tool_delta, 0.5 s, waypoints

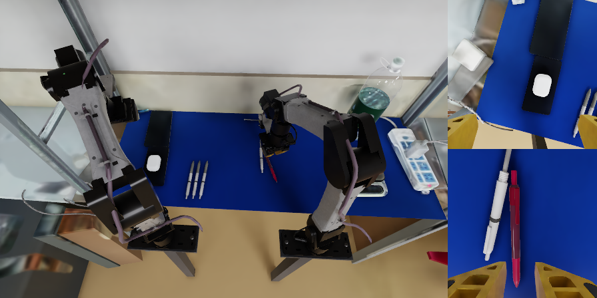R 164 760 477, -1 100 2, 97 0 26, 20. L -300 549 454, -8 91 40, 98 0 21, 76. Camera 828, 0 84 54, 100 1 0

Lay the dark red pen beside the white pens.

R490498509500496502499 L500500500500500500501
